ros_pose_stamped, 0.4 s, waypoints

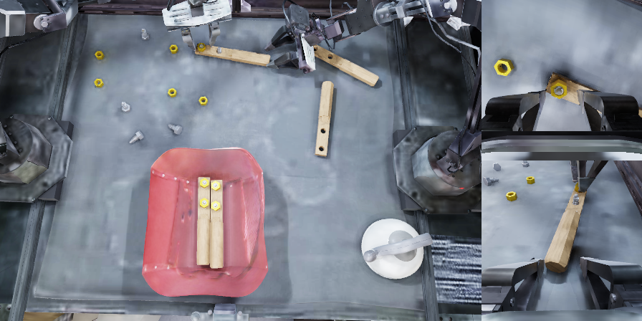R 289 -87 22, -9 84 -53, 100 10 -1, 40. L 307 82 39, -1 0 -100, 25 -97 0, 34. Camera -246 -27 831, 30 1 -95, 3 -100 0
right_pose: {position: {x: 0.2885, y: -0.0870, z: 0.0222}, orientation: {x: -0.589, y: -0.645, z: -0.322, w: 0.364}}
right_gripper: {position: 0.0400}
left_pose: {position: {x: 0.3068, y: 0.0823, z: 0.0387}, orientation: {x: 0.992, y: 0.127, z: -0.003, w: 0.001}}
left_gripper: {position: 0.0344}

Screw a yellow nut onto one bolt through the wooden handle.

right_pose: {position: {x: 0.2884, y: -0.0871, z: 0.0222}, orientation: {x: -0.590, y: -0.645, z: -0.323, w: 0.364}}
right_gripper: {position: 0.0392}
left_pose: {position: {x: 0.3051, y: 0.0850, z: 0.0355}, orientation: {x: 0.991, y: 0.131, z: -0.005, w: -0.002}}
left_gripper: {position: 0.0352}
